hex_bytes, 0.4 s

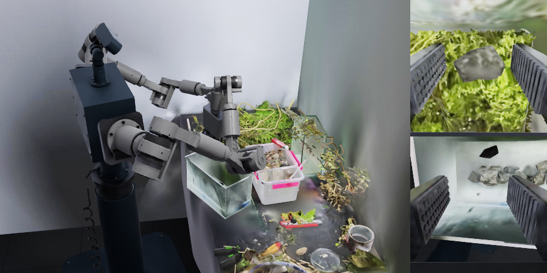R 31 1112 1529, -3 99 15, 62 13 -77, 48. L 60 1280 1830, -4 98 22, 98 0 20, 54. Camera 1315, 0 56 83, 100 0 0

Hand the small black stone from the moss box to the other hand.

8008008008008008006A78117F381E80D80D7F8EB4
